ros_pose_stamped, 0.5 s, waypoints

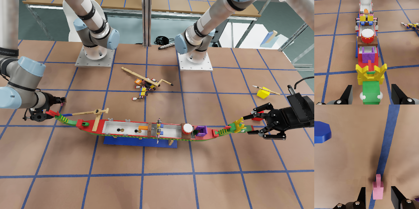R 411 -487 25, -49 -6 -87, 11 -99 0, 38. L 635 409 236, -5 -73 -68, -100 6 0, 57. Camera 816 17 706, -50 7 -86, 2 100 6
right_pose: {position: {x: 0.4109, y: -0.4871, z: 0.0251}, orientation: {x: 0.966, y: 0.055, z: -0.254, w: 0.015}}
right_gripper: {position: 0.0383}
left_pose: {position: {x: 0.6347, y: 0.4092, z: 0.2362}, orientation: {x: 0.627, y: -0.669, z: 0.272, w: 0.292}}
left_gripper: {position: 0.0570}

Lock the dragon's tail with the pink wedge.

right_pose: {position: {x: 0.4067, y: -0.4883, z: 0.0192}, orientation: {x: 0.965, y: 0.055, z: -0.255, w: 0.013}}
right_gripper: {position: 0.0002}
left_pose: {position: {x: 0.6347, y: 0.4094, z: 0.2360}, orientation: {x: 0.628, y: -0.668, z: 0.272, w: 0.292}}
